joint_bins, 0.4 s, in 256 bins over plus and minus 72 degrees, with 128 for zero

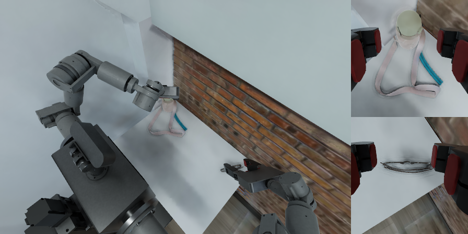R joints 38 72 -73 -72 7 -45 110, 540 -332 122, 27 45 -85, 85 -52 0, 106. L joints -72 113 -153 78 38 86 -116, 513 243 263, 41 36 -84, 65 -76 0, 106. Camera 86 -283 1106, 37 38 -85, 72 -69 0

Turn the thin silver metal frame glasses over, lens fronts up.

119 134 138 146 106 115 87 102 128 128 128 128 128 128 128 255
